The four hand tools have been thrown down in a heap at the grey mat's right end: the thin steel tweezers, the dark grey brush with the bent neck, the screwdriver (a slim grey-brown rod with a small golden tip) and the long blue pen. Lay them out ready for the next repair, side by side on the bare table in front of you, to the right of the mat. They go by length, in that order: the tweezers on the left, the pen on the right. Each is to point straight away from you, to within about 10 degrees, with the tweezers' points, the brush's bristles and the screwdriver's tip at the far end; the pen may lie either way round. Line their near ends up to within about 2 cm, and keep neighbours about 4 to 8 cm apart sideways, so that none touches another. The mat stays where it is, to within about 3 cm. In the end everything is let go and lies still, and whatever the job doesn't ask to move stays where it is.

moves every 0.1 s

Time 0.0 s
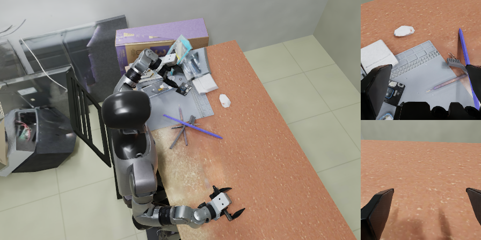C557 R561788352583526550550505414081e476782336 L506772479578559481479496402082e446762455

L498503492498501504460
L496507485497501507460
L495512473495503512460
L496514465495504515479e490489501
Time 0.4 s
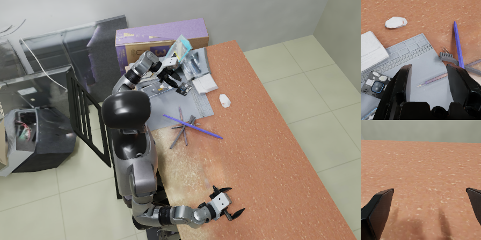C557 R561788352583526550550505414081e476782336 L504775473572566477479490403033e445761455

L497512469495504513491e491487502
L500513467496505513500
L503514465497504513500
L502512472498504511500
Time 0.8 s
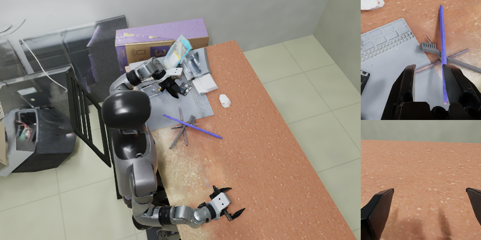C557 R561788352583526550550505414081e476782336 L504780462559576471476482404029e445758456

L506513473501504511500
L512516472503504512500
L510513476503504510500
L511516477504503511500
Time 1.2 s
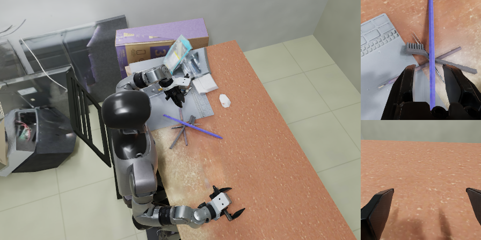C557 R561788352583526550550505414081e476782336 L508783454550582471474482405029e450759458

L515517478506503510500
L518515478507503509500
L513517481506502509500
L510514484505502507500
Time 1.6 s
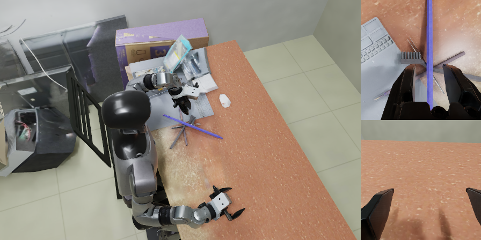C557 R561788352583526550550505414081e476782336 L516788447541589478472490405029e462758459

L509510484503502506500
L508509488503501504500
L506506491502501504500
L504504494
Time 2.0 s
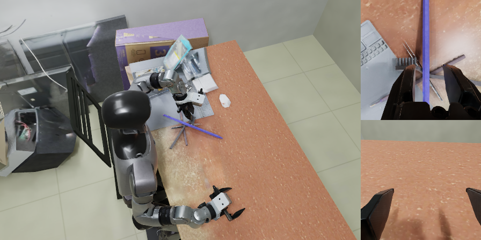C557 R561788352583526550550505414081e476782336 L518791444536591481470492405029e467756460

L505503494501501502500
L507503495
L508502493501501501500
L507502494502501501500
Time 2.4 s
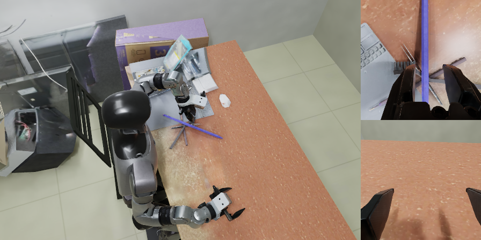C557 R561788352583526550550505414081e476782336 L520792442534592483470494405029e469756459

L506501495
L503500496
L503499498e500495502
L503498498e500494502
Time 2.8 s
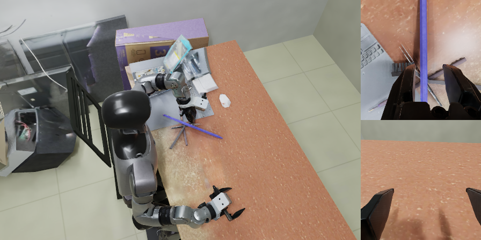C557 R561788352583526550550505414081e476782336 L520793441532593484469495405029e471755459

L504497499
L504497498
L503496500
L504496500
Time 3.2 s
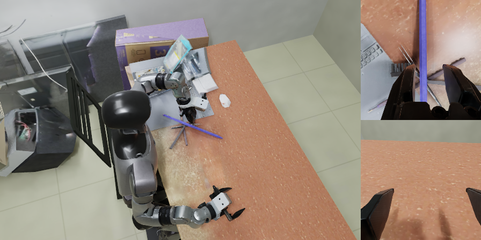C557 R561788352583526550550505414081e476782336 L520793441532593484469495405029e471754460

L504496500
L503496500
L503496500
L504496500
L504496500
L504496500
L504496501
L503496500
L503497500
L503496500
L503496500
L503497500
L503496500
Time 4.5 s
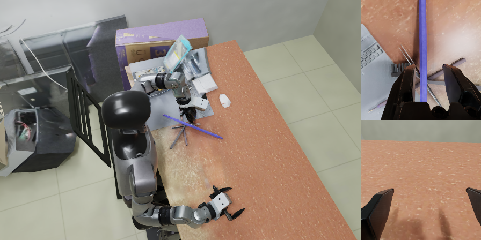C557 R561788352583526550550505414081e476782336 L520793441532593484469495405029e471754460

L503496500
L503496499
L503497500
L503496500
L504496500
L505506500
L506515500500499497500
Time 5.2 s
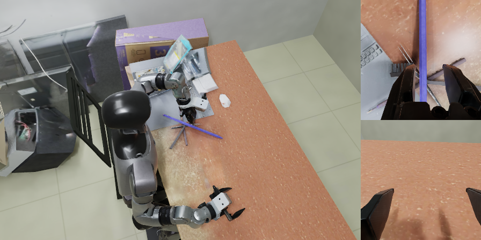C557 R561788352583526550550505414081e476782336 L520794441532593484469494405029e471754460

L507525501500499496500
L509529500500499496500
L509526500501500496500e497505498
L508523500501500497500e499504498
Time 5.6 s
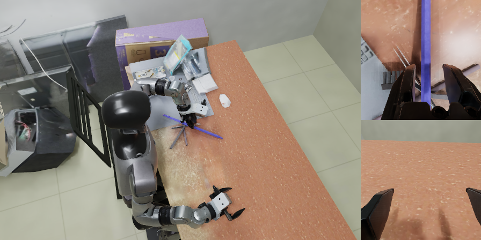C557 R561788352583526550550505414081e476782336 L521804441534593484470494405029e468758459

L505515501
L505509501
L504503500500500498471
L504500500500500498471
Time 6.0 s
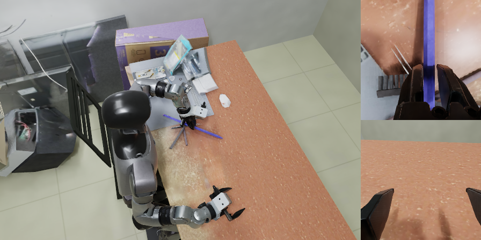C557 R561788352583526550550505414081e476782336 L521809441534593484470495405013e468759458

L504498500500500498485
L504498500500500499490
L504498500500500499490
L504498500500500499490
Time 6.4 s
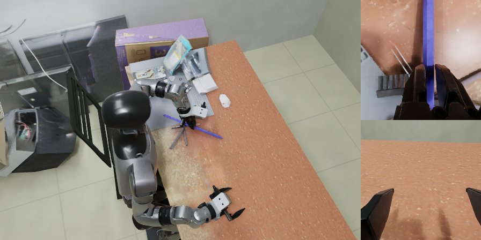C557 R561788352583526550550505414081e476782336 L521809441534593484470495405011e468759458

L504490500
L503482501
L502469499
L502459499
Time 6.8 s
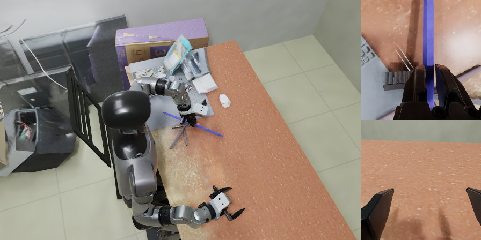C557 R561788352583526550550505414081e476782336 L522803441534593485470495405011e468757459

L502470498
L500485498
L501495499
L502495500
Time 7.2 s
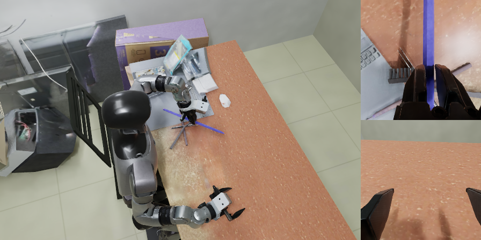C557 R561788352583526550550505414081e476782336 L522798441534593484470495405011e469755460

L502496500
L503496500
L503496500
L503496500
L503496500
L503496500
L503496500
L503496500
L503496500
L503497500
L503497500
L503496500
L503496500e499495502
L502497500
L503497499
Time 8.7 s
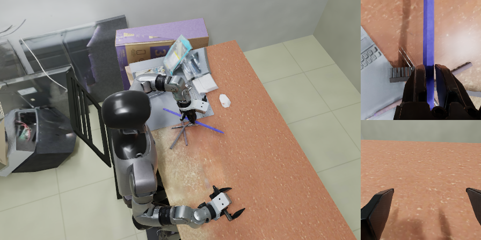C557 R561788352583526550550505414081e476782336 L522798441534593484470495405011e469754460

L503497499
L502497500
L502497500
L502497500
L502497500
L502497500
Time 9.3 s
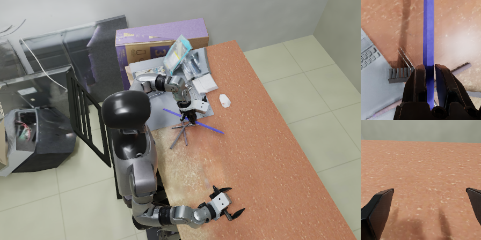C557 R561788352583526550550505414081e476782336 L522798441534593484470495405011e470754460

L512497494498497498490
L522497489496495498490
L531497483494493499490
L533499482494491500490e530503489
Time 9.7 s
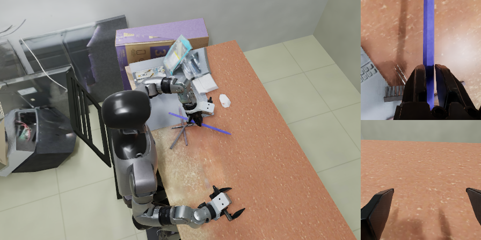C557 R561788352583526550550505414081e476782336 L530797437538591482475492404011e476757457

L534500480494490500490e530500488
L526500486495492500490
L526501482494492499490
L530499480495491498490
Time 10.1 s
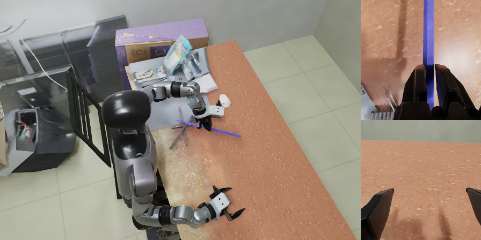C557 R561788352583526550550505414081e476782336 L540798431539590482484487402011e485758453

L536497475494490497490
L525496486496492498490
L523498485497491497490
L526498478497491496490
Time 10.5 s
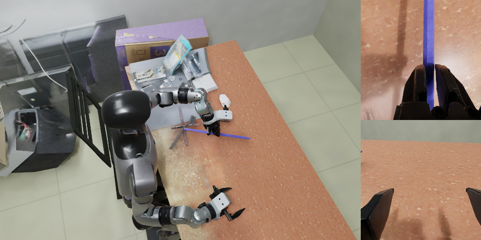C557 R561788352583526550550505414081e476782336 L548799425543589483495483402011e491760447

L530497472497491496490
L529497473499489496490e519508470
L528499472500487496490e517510466
L524498475500489496490
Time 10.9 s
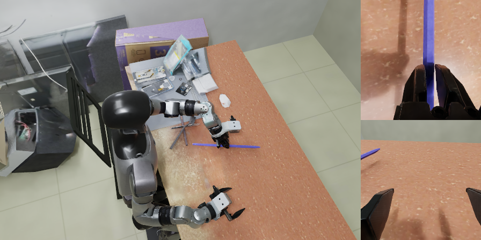C557 R561788352583526550550505414081e476782336 L556800413547587483503479402011e497763437

L522499480503487496490
L521499472504487495490
L518499472503490496490
L516501475505490496490
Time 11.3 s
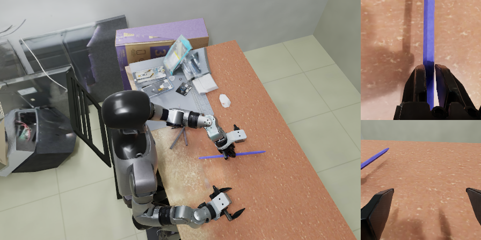C557 R561788352583526550550505414081e476782336 L562802404551586492517481403011e501765427

L514503477505491496490
L511503478505493497490
L510504485504495497490
L508505488504496497490
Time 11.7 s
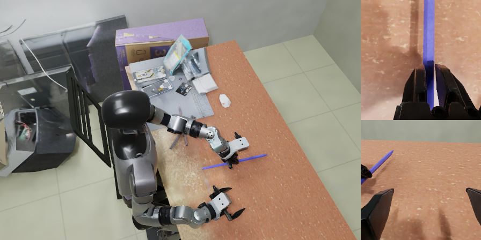C557 R561788352583526550550505414081e476782336 L565805398551586502528486405011e503764419

L507505489503497497490
L507504492502499497490
L506502496502501497490
L505502496502502497490
